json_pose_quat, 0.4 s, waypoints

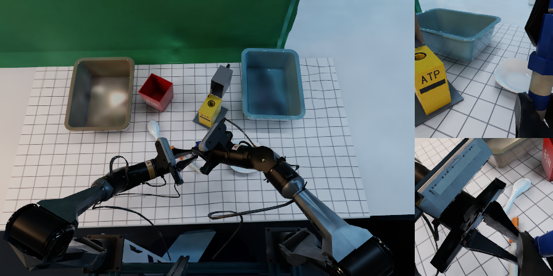R 279 -19 199, 34 74 -58, 82 -54 -20, 15. L 273 0 139, 37 -89 -26, -93 -38 -1, 15. Camera 73 -32 878, 33 -2 -94, -3 -100 1
{"right": {"position": [0.279, -0.019, 0.199], "rotation": [0.294, -0.803, -0.380, -0.353], "gripper": 0.015}, "left": {"position": [0.273, 0.000, 0.139], "rotation": [0.337, 0.658, -0.444, 0.506], "gripper": 0.015}}

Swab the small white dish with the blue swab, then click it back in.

{"right": {"position": [0.279, -0.029, 0.239], "rotation": [0.294, -0.803, -0.380, -0.352], "gripper": 0.000}, "left": {"position": [0.273, 0.000, 0.141], "rotation": [0.336, 0.659, -0.444, 0.506], "gripper": 0.000}}
